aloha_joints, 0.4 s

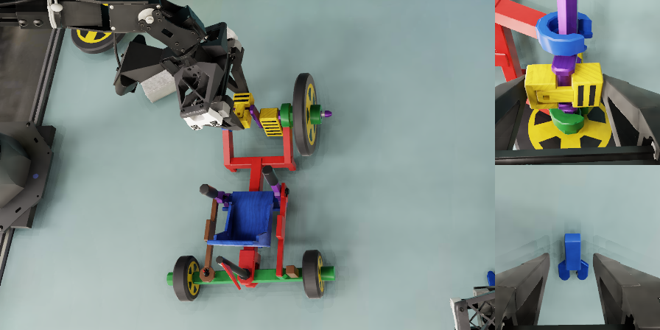R joints 60 -3 51 -10 52 -33, -164 -334 28, 23 4 -97, -15 99 1, 32. L joints 16 16 11 -19 50 -155, 83 14 90, -15 -27 -95, 99 0 -16, 51. Camera -244 -205 707, 34 29 -89, 10 -96 -27
[0.282, 0.288, 0.190, -0.332, 0.879, -2.697, 0.75, 1.050, -0.047, 0.890, -0.172, 0.912, -0.578, 0.47]

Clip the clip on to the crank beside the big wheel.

[0.282, 0.288, 0.190, -0.332, 0.879, -2.697, 0.58, 1.041, -0.039, 0.896, -0.174, 0.895, -0.581, 0.45]
